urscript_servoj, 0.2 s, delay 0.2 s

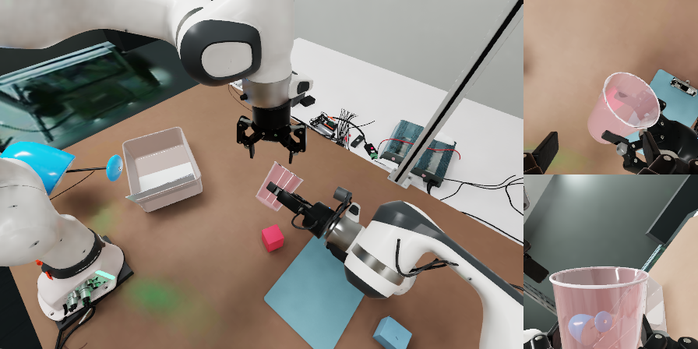R joints 3 88 83 -83 55 169 -90, 454 234 256, -3 100 3, 60 5 -80, 79. L joints -6 -8 -23 -118 -7 112 -57, 454 250 352, 0 -4 -100, 50 -86 4, 88. Camera 155 -2 772, 46 43 -77, 69 -72 0
servoj([0.0515, 1.5406, 1.4496, -1.4439, 0.9676, 2.9449, -1.5648]) # right
rq_move(27) # right
servoj([-0.1099, -0.1339, -0.4091, -2.0663, -0.1180, 1.9631, -0.9893]) # left
rq_move(0) # left

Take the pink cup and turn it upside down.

servoj([0.0998, 1.4137, 1.3228, -1.3856, 1.2688, 2.8301, -0.6708]) # right
rq_move(144) # right
servoj([-0.0962, -0.1089, -0.4545, -2.0208, -0.0827, 1.9402, -1.4100]) # left
rq_move(1) # left
